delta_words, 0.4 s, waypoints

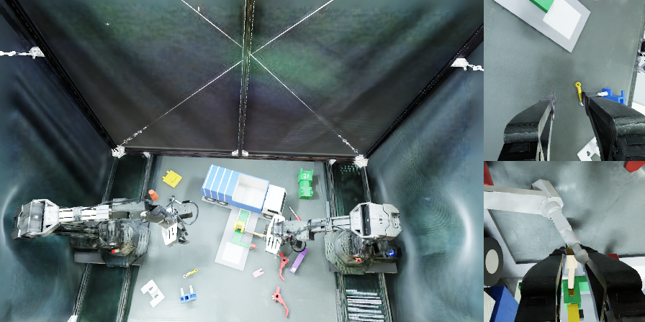R 137 1224 251, -23 97 6, -30 -2 -95, 11. L -173 1098 218, 56 80 -23, 22 -42 -88, 28. Camera 1257, 3 90 44, 100 -3 0

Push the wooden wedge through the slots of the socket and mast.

R left 6 up 4 away 1 tipleft 1 close 11 L right 0 tipaway 0 open 1
